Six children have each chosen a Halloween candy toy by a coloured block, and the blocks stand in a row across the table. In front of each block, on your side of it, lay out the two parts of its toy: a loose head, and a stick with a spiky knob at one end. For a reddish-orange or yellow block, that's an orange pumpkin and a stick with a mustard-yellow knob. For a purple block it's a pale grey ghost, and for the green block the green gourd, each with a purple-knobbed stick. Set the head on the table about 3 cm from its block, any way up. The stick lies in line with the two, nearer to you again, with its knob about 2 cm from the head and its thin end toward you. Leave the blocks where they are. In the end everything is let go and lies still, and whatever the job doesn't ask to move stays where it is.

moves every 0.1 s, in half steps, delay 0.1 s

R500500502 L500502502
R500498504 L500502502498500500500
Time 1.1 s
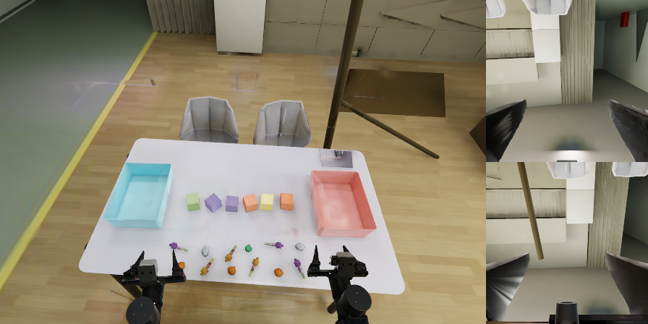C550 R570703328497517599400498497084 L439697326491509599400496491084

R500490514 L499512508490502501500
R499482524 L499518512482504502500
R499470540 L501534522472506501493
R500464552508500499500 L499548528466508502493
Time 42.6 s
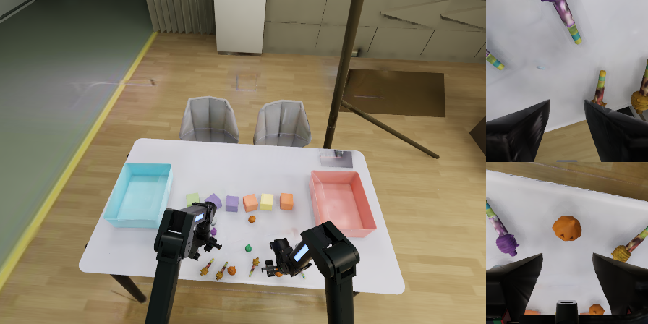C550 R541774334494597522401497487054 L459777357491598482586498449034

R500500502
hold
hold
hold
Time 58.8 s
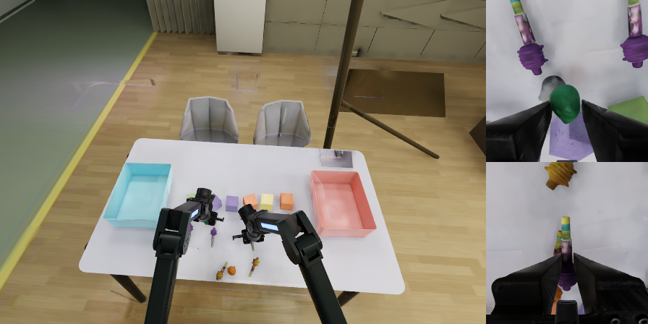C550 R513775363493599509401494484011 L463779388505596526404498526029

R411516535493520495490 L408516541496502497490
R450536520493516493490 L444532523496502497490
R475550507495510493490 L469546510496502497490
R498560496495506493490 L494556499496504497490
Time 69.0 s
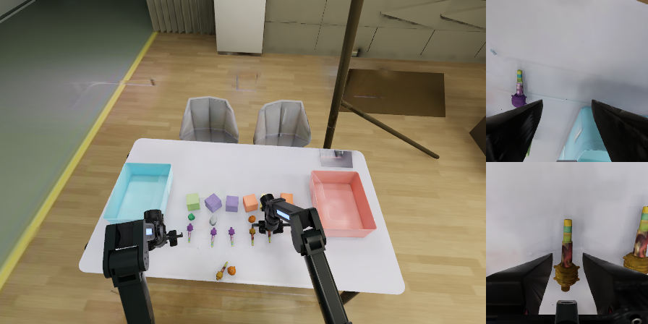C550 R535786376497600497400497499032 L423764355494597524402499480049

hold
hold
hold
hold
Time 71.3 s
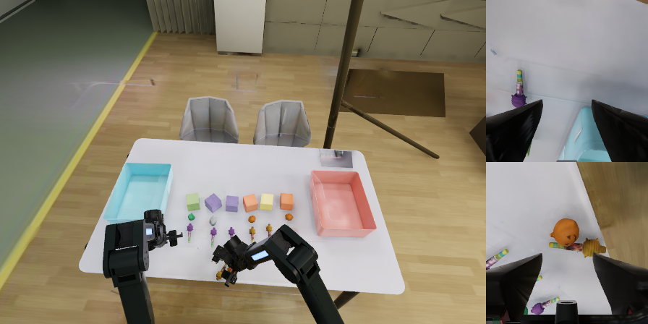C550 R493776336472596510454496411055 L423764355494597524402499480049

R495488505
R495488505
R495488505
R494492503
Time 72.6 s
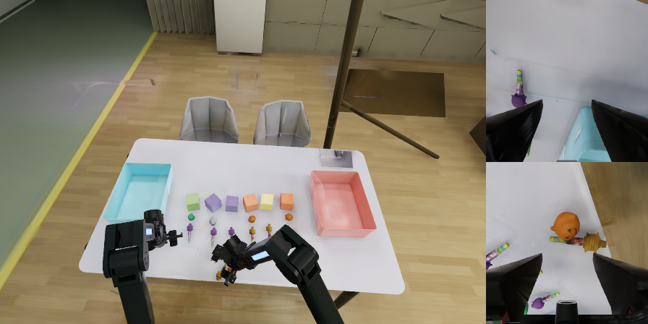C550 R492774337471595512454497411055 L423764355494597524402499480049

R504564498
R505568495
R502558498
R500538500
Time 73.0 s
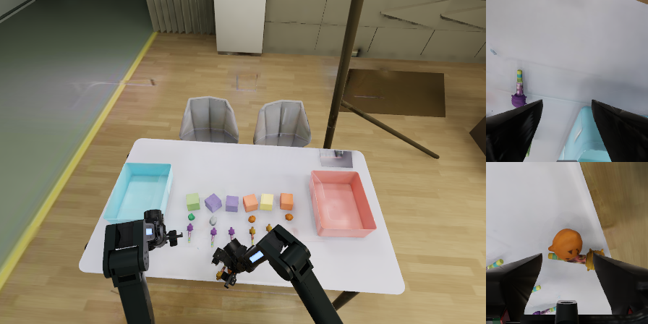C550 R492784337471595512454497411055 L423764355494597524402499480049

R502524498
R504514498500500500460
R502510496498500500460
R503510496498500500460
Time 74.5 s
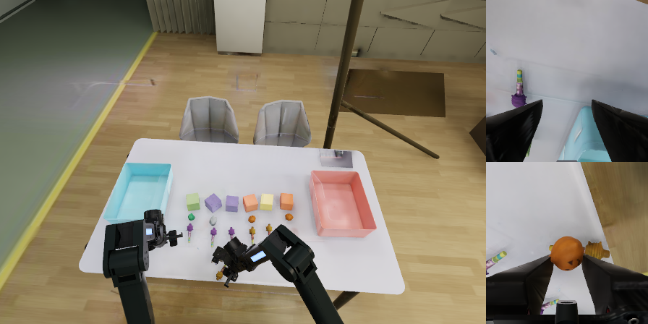C550 R492778337471595512454497411029 L423764355494597524402499480049

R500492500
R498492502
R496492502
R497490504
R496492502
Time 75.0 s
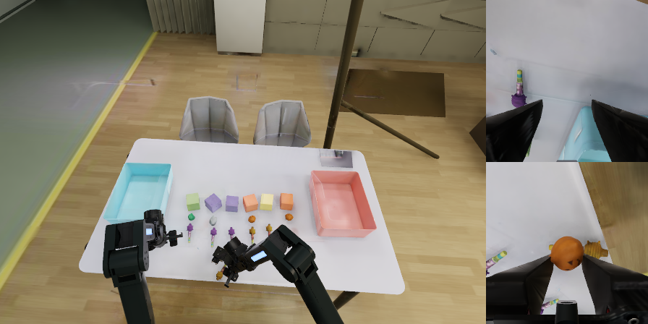C550 R493778336471595511454497411029 L423764355494597524402499480049

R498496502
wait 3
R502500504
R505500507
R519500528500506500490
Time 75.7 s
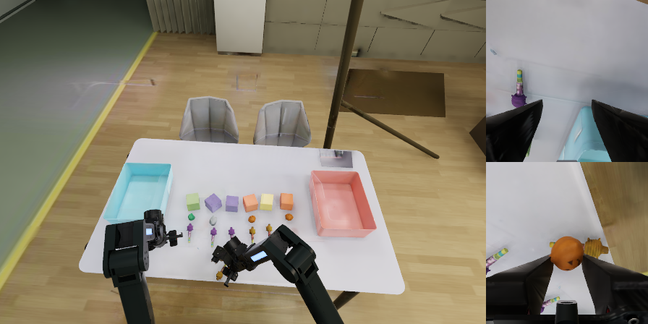C550 R493777337471595512454497411029 L423764355494597524402499480049

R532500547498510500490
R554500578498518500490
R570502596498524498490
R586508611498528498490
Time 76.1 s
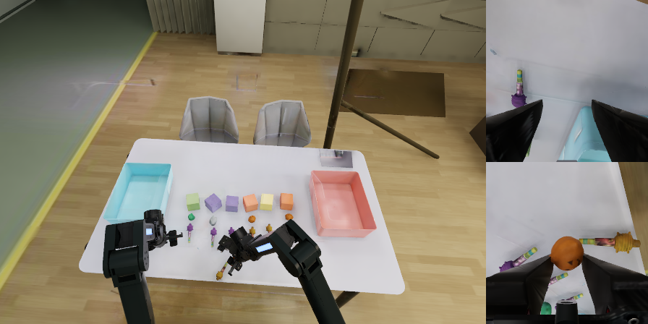C550 R499776349472595515445497417029 L423764355494597524402499480049

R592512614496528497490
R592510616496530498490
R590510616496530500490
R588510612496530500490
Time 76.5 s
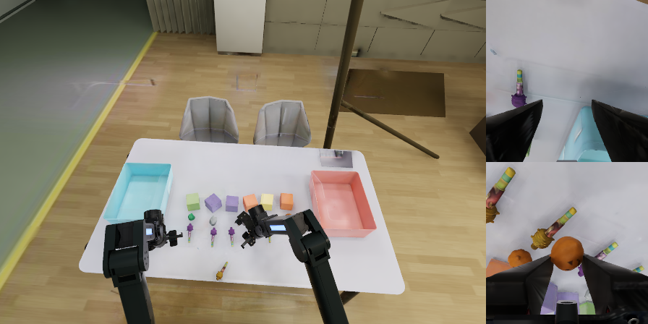C550 R516775373477595522428498430029 L423764355494597524402499480049

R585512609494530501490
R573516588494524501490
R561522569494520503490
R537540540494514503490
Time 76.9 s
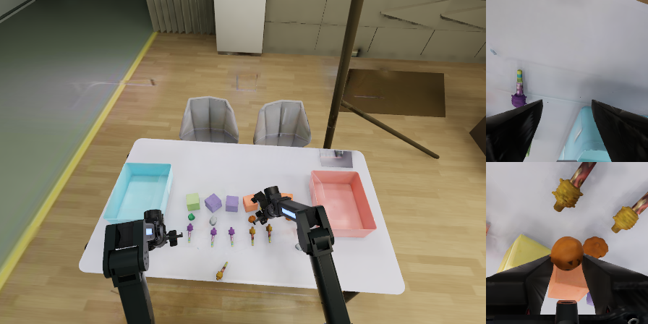C550 R531775395481594527416499445029 L423764355494597524402499480049

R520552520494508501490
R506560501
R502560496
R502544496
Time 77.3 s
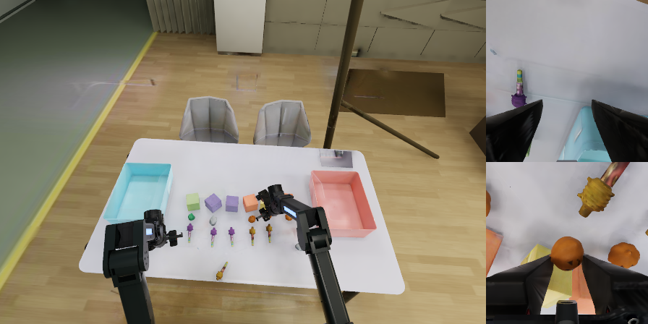C550 R535783399482595526414497449029 L423764355494597524402499480049

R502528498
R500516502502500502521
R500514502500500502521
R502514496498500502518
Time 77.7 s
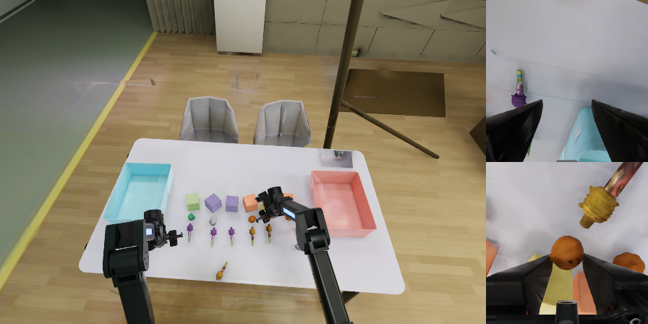C550 R535786400482595526414498450038 L423764355494597524402499480049

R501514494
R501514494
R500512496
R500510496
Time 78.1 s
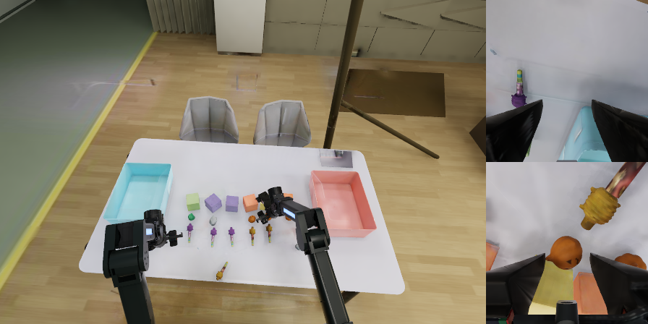C550 R535786399482595526414497450048 L423764355494597524402499480049

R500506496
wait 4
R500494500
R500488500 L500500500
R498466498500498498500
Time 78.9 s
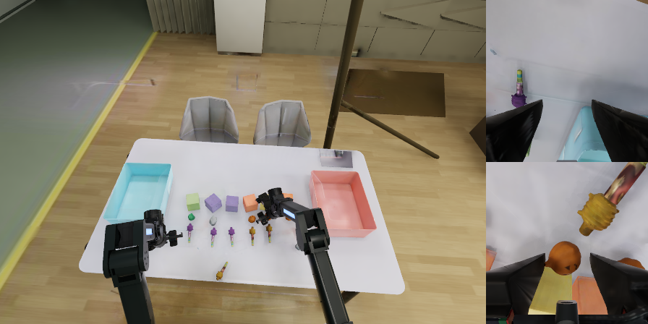C550 R535787399481595525414496450048 L423764355494597524402499480049

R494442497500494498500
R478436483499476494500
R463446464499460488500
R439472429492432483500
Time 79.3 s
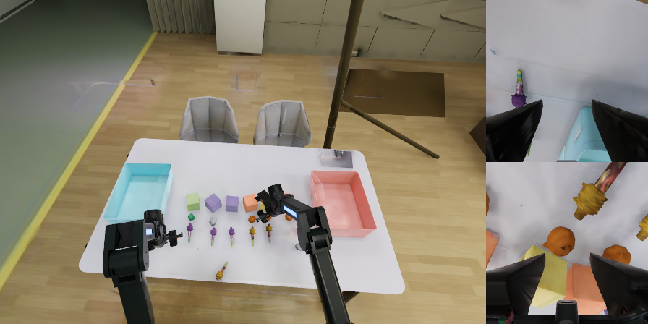C550 R533780397481596523418497443048 L423764355494597524402499480049

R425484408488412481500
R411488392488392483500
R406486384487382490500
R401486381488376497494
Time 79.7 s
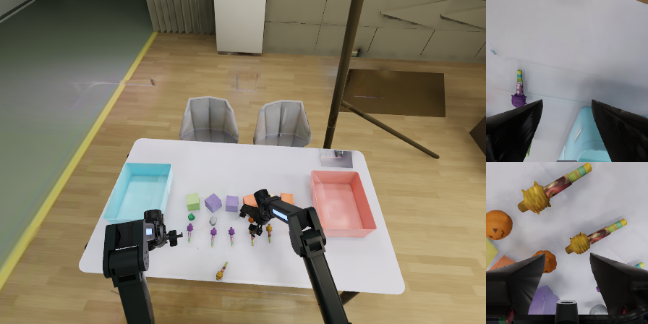C550 R519778381483598505460497408048 L423764355494597524402499480049

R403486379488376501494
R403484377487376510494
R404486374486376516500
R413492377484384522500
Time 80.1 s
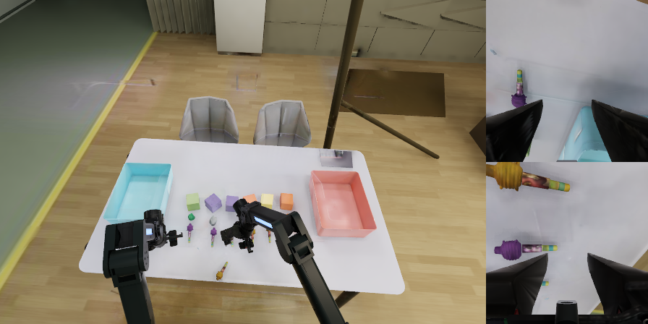C550 R500775362484598485535492407042 L423764355494597524402499480049

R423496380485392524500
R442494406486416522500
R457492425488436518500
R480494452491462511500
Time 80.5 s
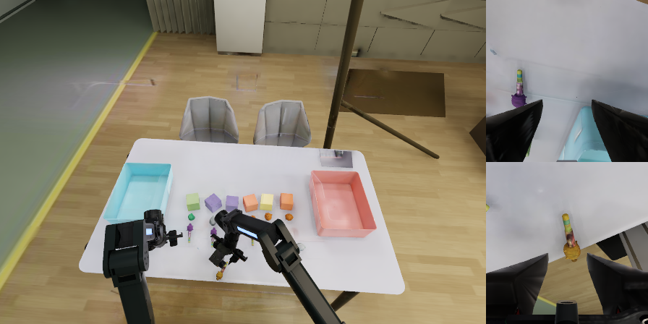C550 R484775345484594469583495444041 L423764355494597524402499480049

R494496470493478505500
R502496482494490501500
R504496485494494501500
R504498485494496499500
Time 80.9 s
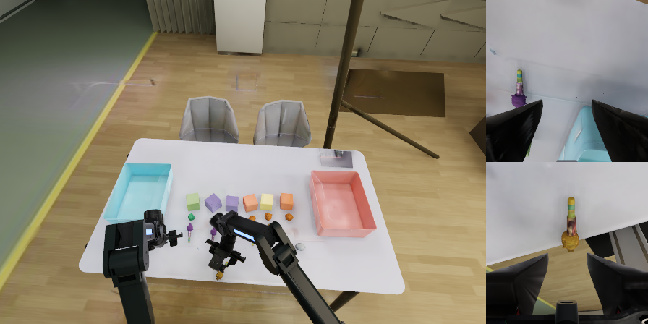C550 R482775342485593466589498455041 L423764355494597524402499480049

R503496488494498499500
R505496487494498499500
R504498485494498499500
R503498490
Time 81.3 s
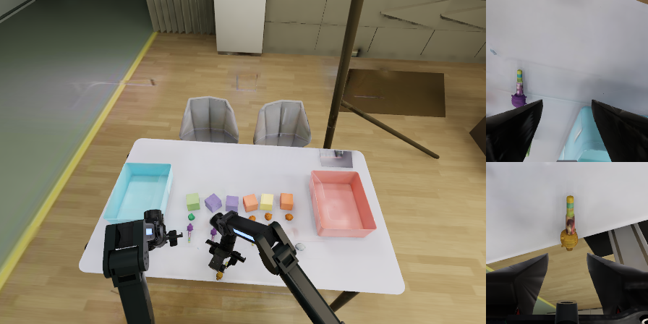C550 R482775342485592465589497455041 L423764355494597524402499480049

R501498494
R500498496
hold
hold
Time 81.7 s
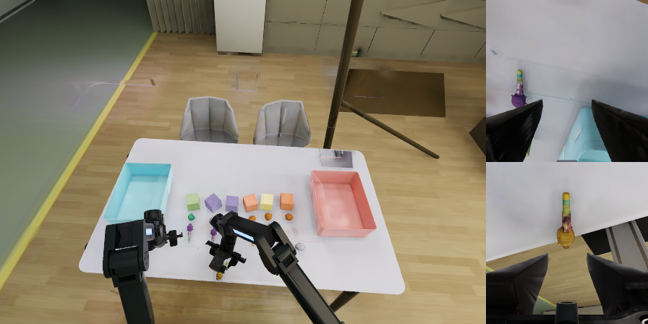C550 R482774340485592463590496456041 L423764355494597524402499480049

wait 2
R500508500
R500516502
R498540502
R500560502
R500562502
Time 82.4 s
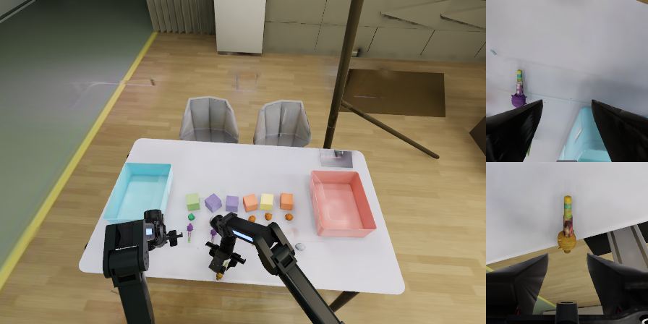C550 R482779340485592463590496456041 L423764355494597524402499480049

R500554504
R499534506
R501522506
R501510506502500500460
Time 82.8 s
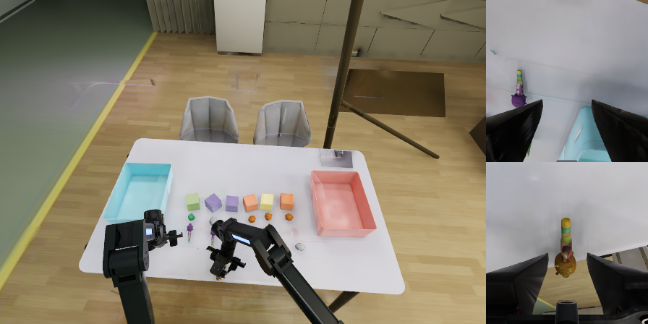C550 R482787340486592463590496456041 L423764355494597524402499480049

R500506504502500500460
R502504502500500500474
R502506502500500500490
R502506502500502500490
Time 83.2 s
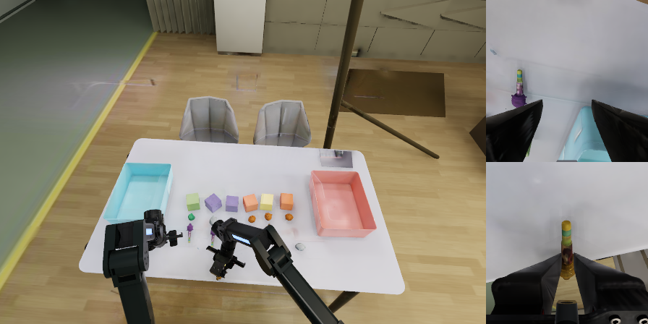C550 R482787340485592463590497456011 L423764355494597524402499480049

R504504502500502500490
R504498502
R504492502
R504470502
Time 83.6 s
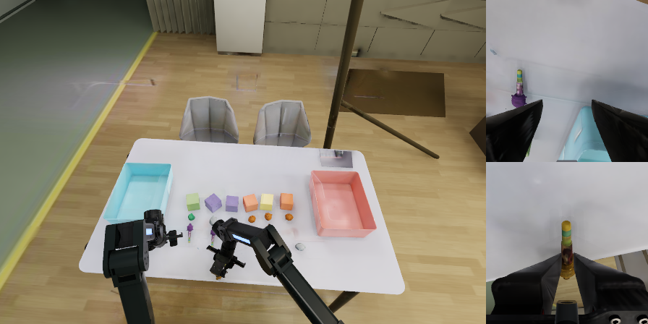C550 R482788340484591463590497456011 L423764355494597524402499480049

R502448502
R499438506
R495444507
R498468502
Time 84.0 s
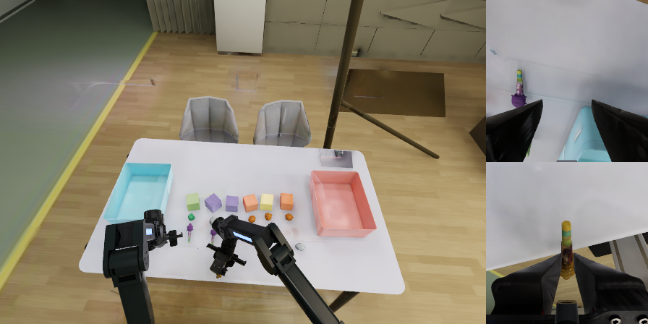C550 R482780340485592463590497456011 L423764355494597524402499480049

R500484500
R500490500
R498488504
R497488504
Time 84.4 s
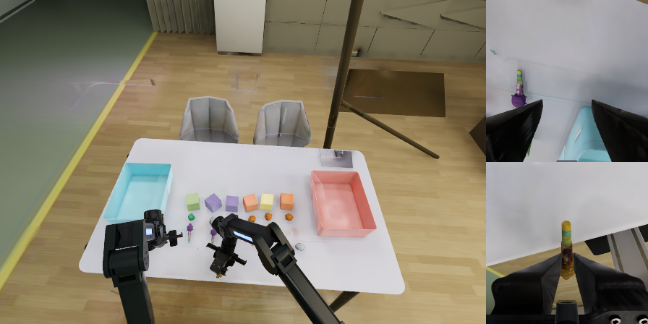C550 R483779340485591462590496456011 L423764355494597524402499480049

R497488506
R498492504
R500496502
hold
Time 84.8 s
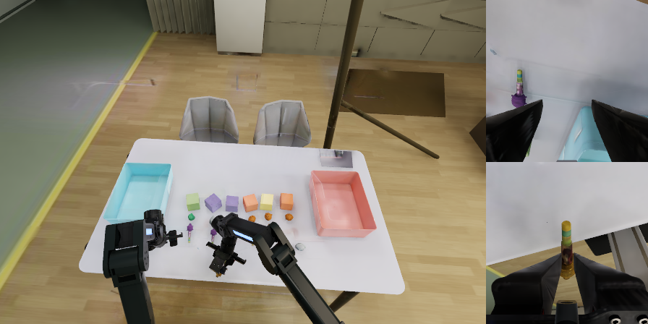C550 R482778340485592463590497456011 L423764355494597524402499480049

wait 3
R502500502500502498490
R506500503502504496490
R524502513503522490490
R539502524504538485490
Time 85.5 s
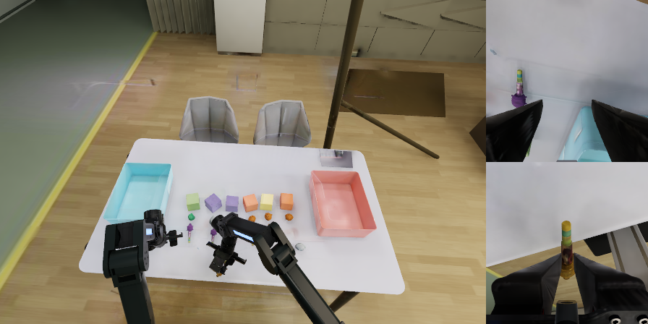C550 R484777340486592463588495453011 L423764355494597524402499480049

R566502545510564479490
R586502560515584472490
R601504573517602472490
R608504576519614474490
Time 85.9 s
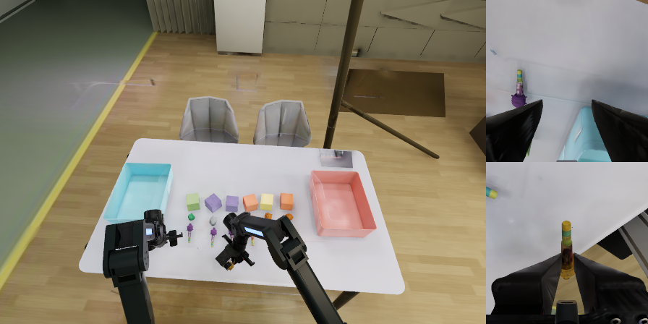C550 R496777345488595471567486427011 L423764355494597524402499480049

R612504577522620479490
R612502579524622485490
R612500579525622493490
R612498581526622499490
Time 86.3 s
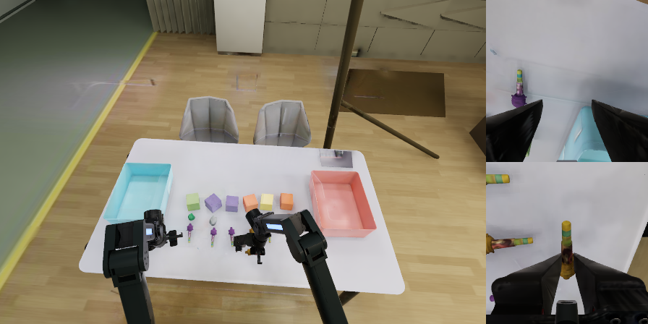C550 R521777356492599493490492401011 L423764355494597524402499480049

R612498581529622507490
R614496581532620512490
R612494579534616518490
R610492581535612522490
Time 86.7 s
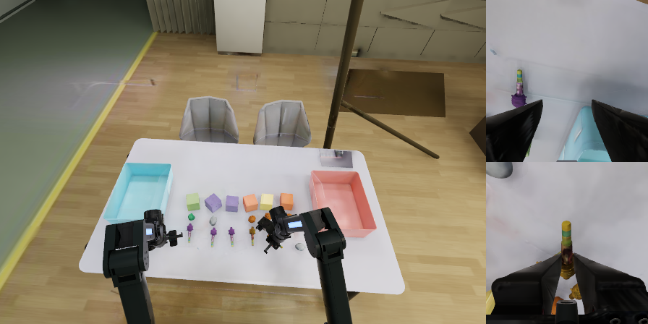C550 R543778365493599514424504435011 L423764355494597524402499480050

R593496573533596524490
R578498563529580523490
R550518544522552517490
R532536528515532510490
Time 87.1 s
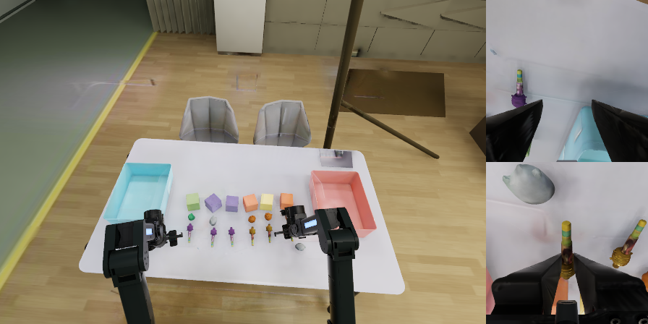C550 R558778375495594534401500487011 L423764355494597524402499480050

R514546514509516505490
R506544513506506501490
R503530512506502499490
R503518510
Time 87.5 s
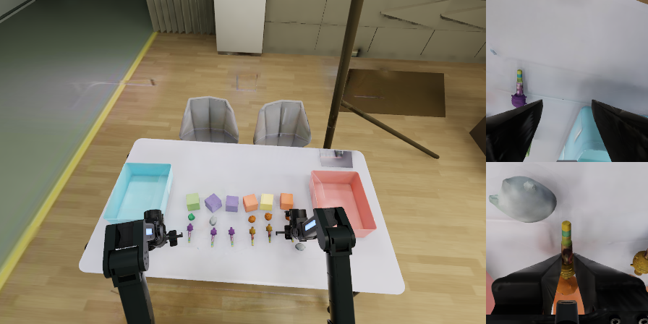C550 R560786377496593537400497496011 L423764355494597524402499480050

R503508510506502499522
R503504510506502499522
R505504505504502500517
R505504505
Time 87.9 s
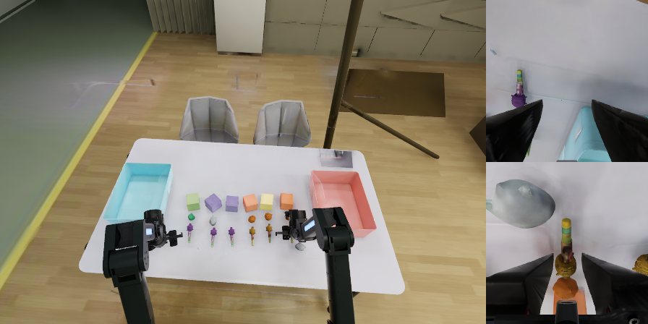C550 R560787377496592538400497496031 L423764355494597524402499480050

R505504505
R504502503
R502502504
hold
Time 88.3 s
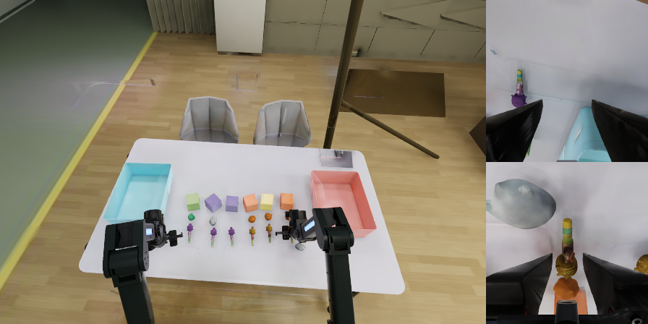C550 R560788378496592539400497497032 L423764355494597524402499480050

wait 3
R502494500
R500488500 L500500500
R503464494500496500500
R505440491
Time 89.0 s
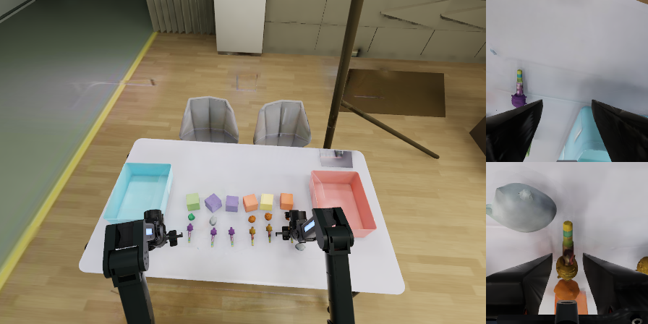C550 R561787377496592538400497497032 L423764355494597524402499480050

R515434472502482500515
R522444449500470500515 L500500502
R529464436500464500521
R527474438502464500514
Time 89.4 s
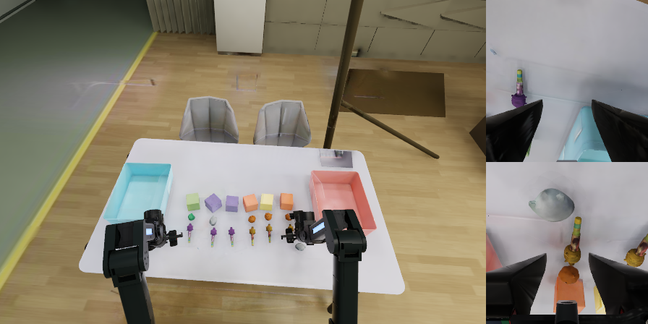C550 R565778369492593537401497487049 L423764355494597524402499480050

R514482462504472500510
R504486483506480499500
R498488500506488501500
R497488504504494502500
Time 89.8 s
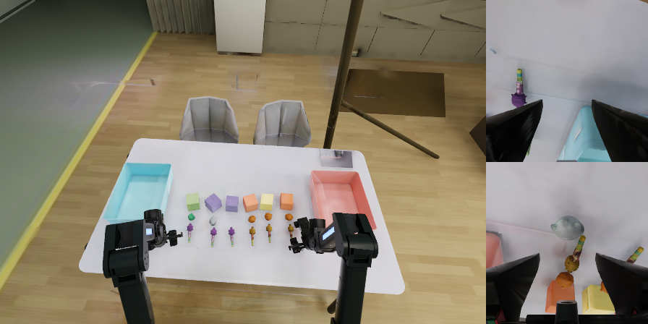C550 R569776361488593536403497474061 L423764356494597524402499480050

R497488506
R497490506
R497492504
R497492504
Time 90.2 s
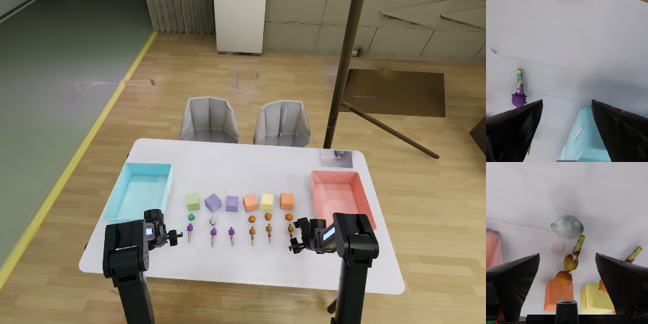C550 R569775361487592536404497473061 L423764356494597524402499480050

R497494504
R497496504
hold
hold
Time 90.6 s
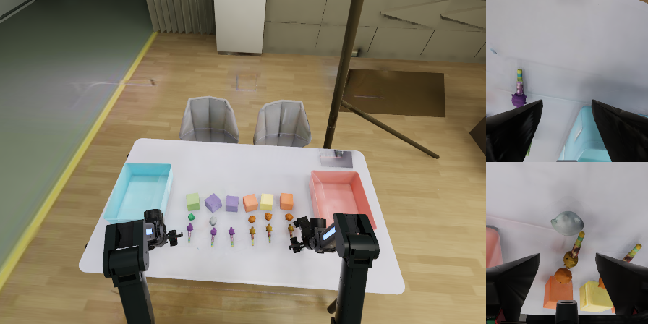C550 R568775362487592537404497472061 L423764356494597524402499480050

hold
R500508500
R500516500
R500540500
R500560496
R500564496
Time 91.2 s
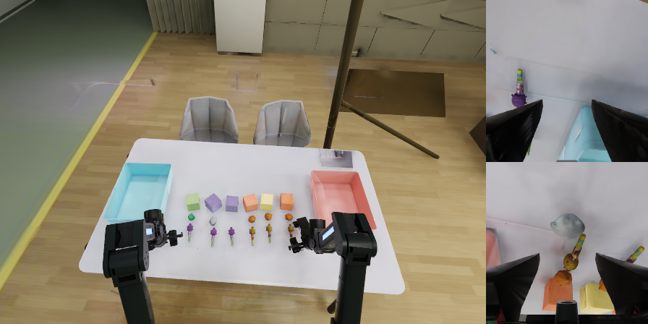C550 R568779362486592538404497472061 L423764356494597524402499480050

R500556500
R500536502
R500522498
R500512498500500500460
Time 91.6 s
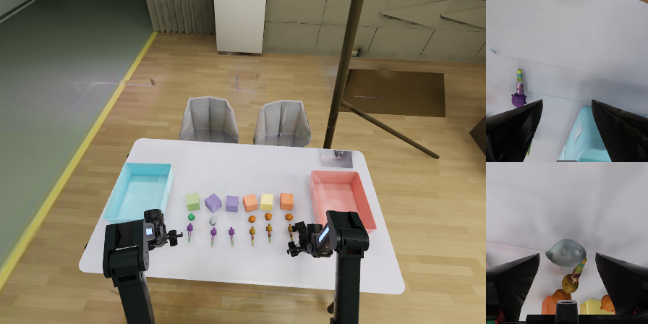C550 R568787363486592537404497472061 L423764356494597524402499480050

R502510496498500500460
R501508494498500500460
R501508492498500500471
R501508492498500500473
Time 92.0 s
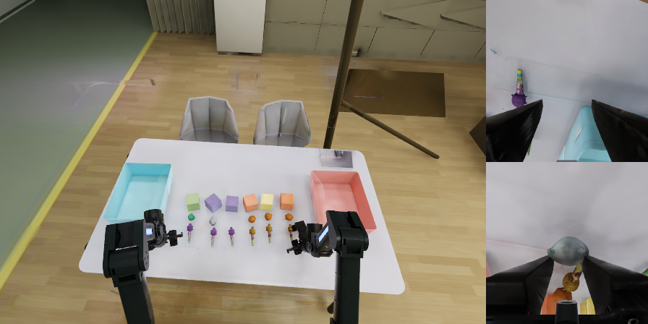C550 R568787364486591539404498471029 L423764356494597524402499480050

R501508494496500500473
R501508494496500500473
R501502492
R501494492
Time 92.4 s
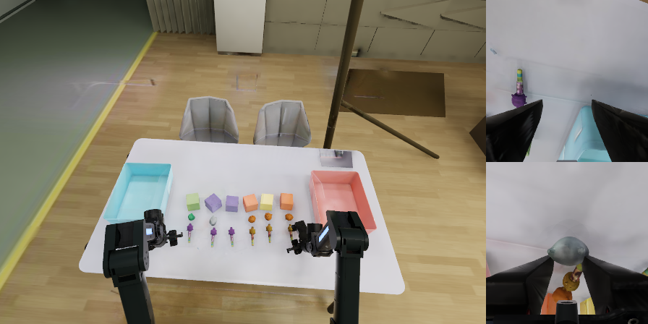C550 R568787364486591539404497471029 L423764356494597524402499480050

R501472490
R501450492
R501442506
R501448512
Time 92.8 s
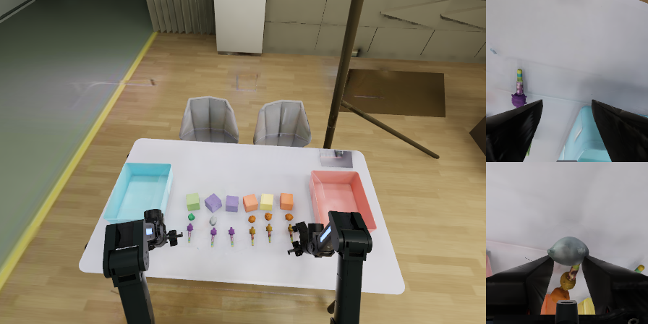C550 R568782361486592535404496471029 L423764356494597524402499480050

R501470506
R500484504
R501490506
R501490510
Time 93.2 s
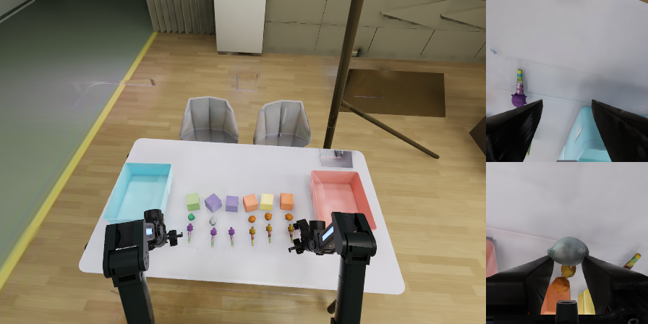C550 R568779361486593535404496471029 L423764356494597524402499480050

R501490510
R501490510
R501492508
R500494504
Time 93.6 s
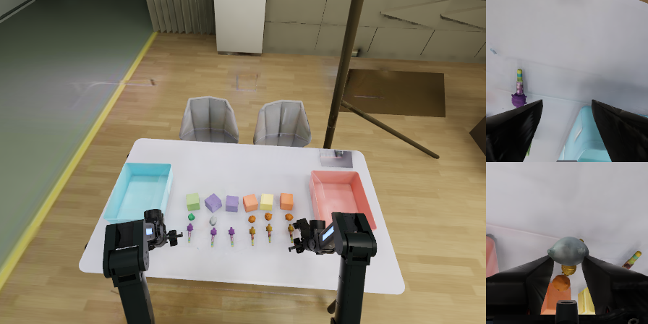C550 R568778362486592536404496471029 L423764356494597524402499480050

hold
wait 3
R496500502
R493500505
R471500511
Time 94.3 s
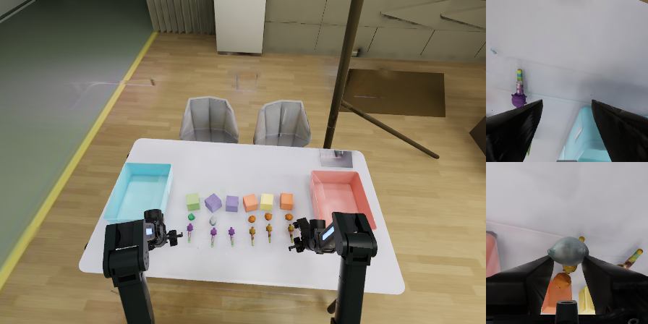C550 R568777362486592537404497471029 L423764356494597524402499480050

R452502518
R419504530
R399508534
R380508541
